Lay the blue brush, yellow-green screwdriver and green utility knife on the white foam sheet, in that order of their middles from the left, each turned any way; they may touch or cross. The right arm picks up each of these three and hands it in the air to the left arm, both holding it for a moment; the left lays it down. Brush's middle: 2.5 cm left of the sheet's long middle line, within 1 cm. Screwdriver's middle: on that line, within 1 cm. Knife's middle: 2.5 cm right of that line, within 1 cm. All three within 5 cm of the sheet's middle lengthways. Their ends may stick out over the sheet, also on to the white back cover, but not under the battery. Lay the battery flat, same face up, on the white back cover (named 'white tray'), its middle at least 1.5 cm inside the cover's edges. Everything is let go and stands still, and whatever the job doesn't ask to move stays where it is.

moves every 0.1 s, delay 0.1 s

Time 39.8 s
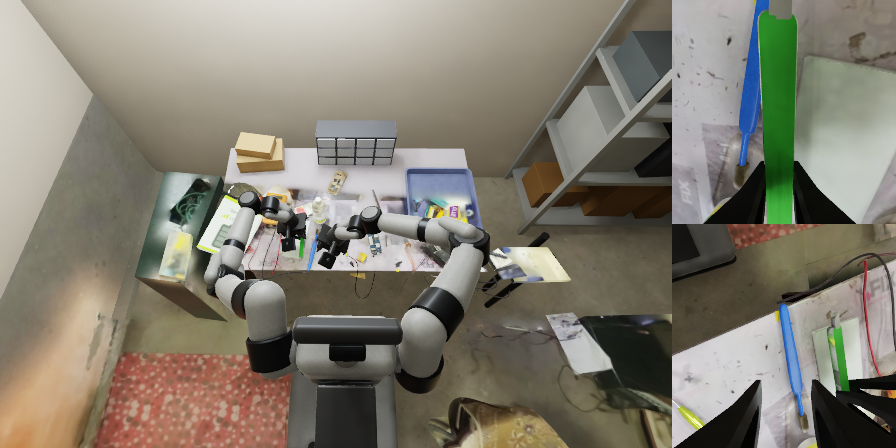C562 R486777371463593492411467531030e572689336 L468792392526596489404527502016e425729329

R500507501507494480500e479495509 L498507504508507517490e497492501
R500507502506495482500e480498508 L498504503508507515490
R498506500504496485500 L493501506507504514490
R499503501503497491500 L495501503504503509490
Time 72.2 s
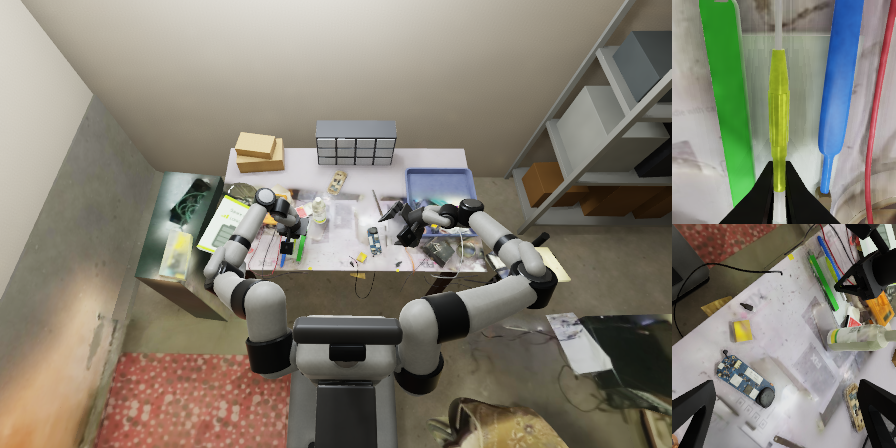C562 R538754378429570498442443559088e599682311 L461797395501600500401501516006e424726331

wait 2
L500500500500500500509
L500500500500500500509
L500500500500500500507
hold
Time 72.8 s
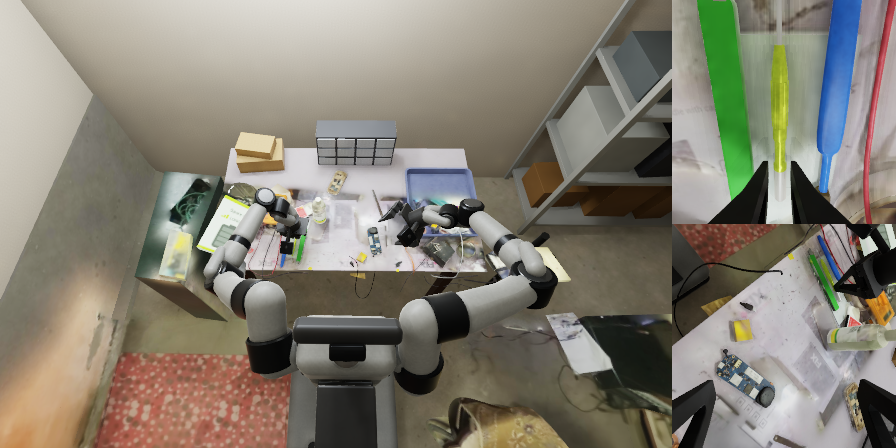C562 R538754378429570498442443559088e599682311 L461797395501600500401501516014e424725331

hold
hold
L500494500
L500488500
L500478500500500500540
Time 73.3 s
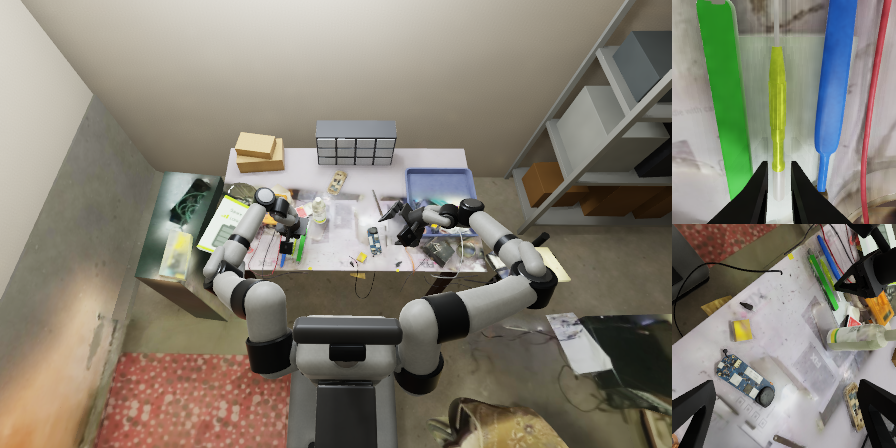C562 R538754378429570498442443559088e599682311 L460796395501600499401501516014e423723331

L501471500500500501540
L501460495501500501540
L499453491501500500540
L497455489501500500530
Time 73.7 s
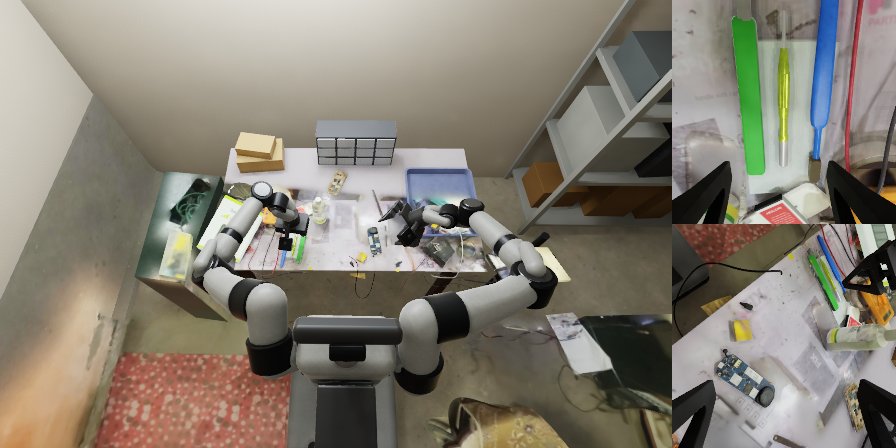C562 R538754378429570498442443559088e599682311 L462782392501600499401502517075e418713330

L495462489501499501514
L498473489
L499480492
L500490496
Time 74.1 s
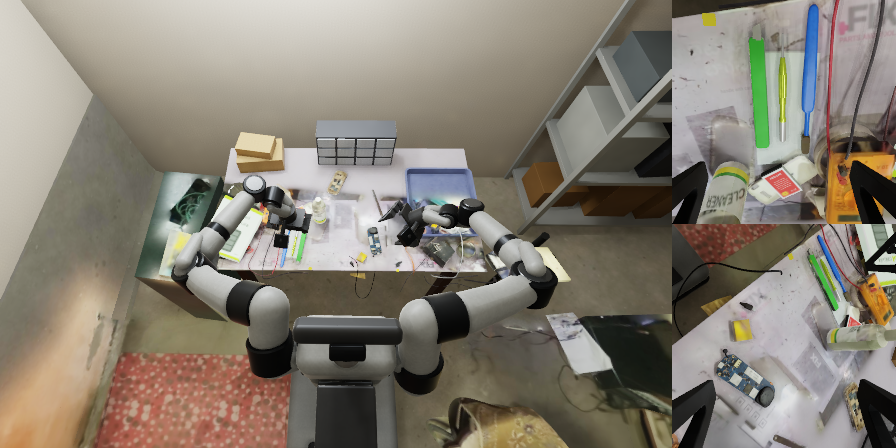C562 R538754378429570498442443559088e599682311 L460770389500600500401500516088e413703327

L501497498
L502501498
L502501498
L502501498
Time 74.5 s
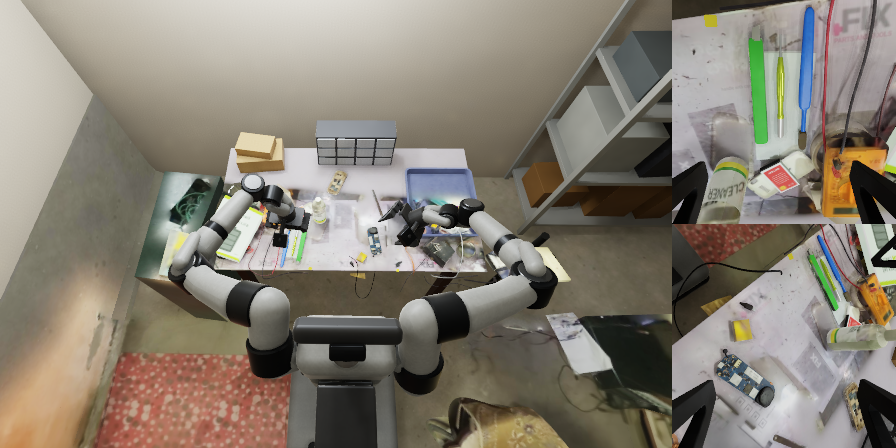C562 R538754378429570498442443559088e599682311 L460768389500600500401500516088e413701327

L501501498
hold
hold
hold
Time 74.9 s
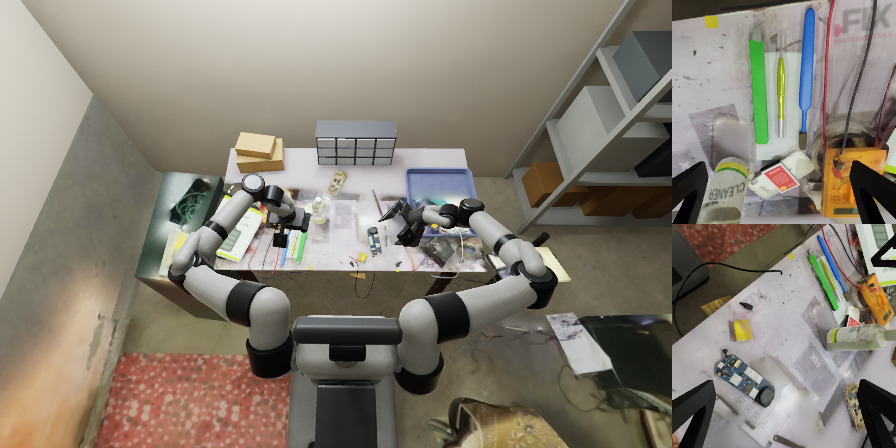C562 R538754378429570498442443559088e599682311 L460768388500600500401500516088e413701327

hold
hold
hold
hold
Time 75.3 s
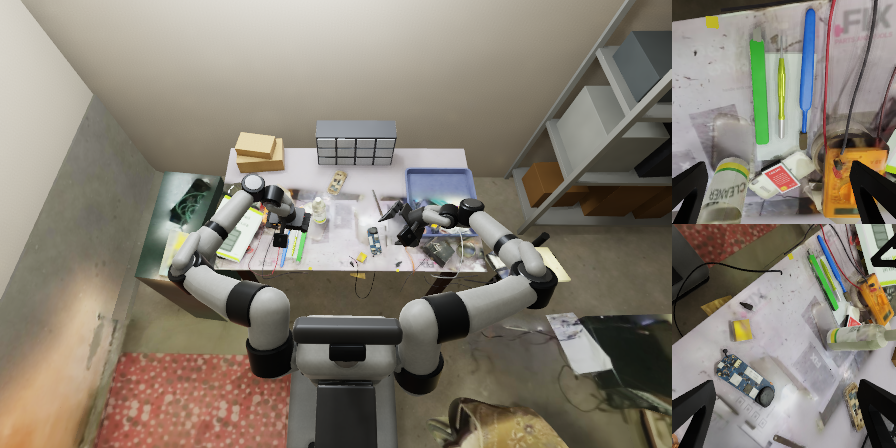C562 R538754378429570498442443559088e599682311 L460768388500600500401500516088e413701327

hold
hold
hold
hold
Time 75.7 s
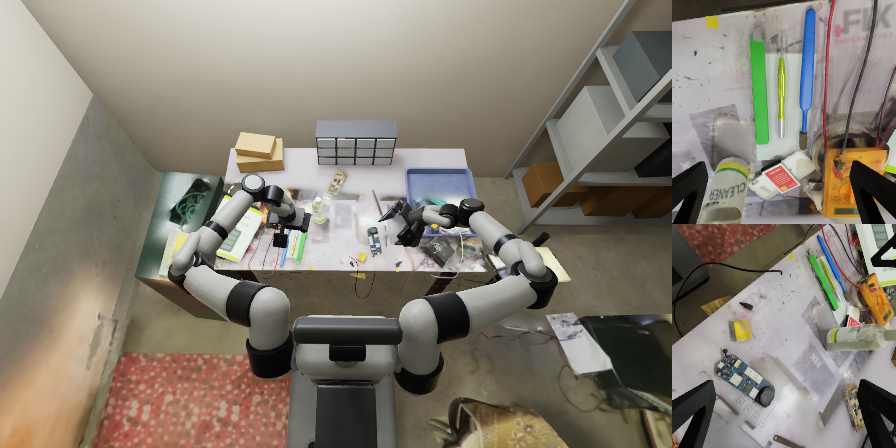C562 R538754378429570498442443559088e599682311 L460768388500600500401500516088e413701327

done
